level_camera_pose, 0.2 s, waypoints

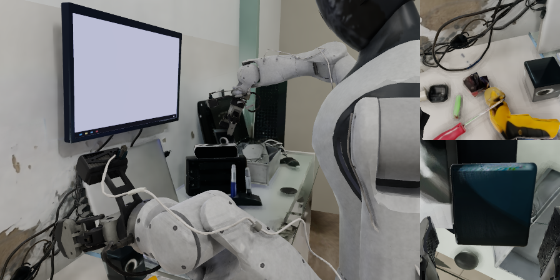R 67 240 1252, -35 93 -6, -16 0 99, 93. L -201 258 507, -75 26 61, 63 -1 78, 120. Camera 477, 0 21 98, 100 0 0
R517560563465593494484500599093 L450564377425526561563499578120

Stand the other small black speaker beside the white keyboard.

R516562563464593494484500599093
